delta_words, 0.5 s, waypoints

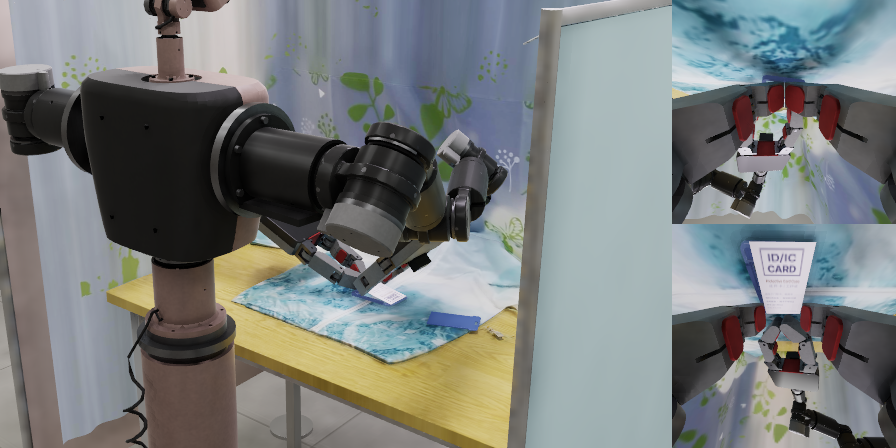R 77 713 1677, -51 70 50, -69 2 -73, 54. L 59 725 1703, 76 50 -41, 47 0 88, 3. Camera 752, 0 33 95, 100 0 0

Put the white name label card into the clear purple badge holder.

R left 1 down 3 away 4 tipaway 0 close 1 L right 0 tipaway 0 close 1
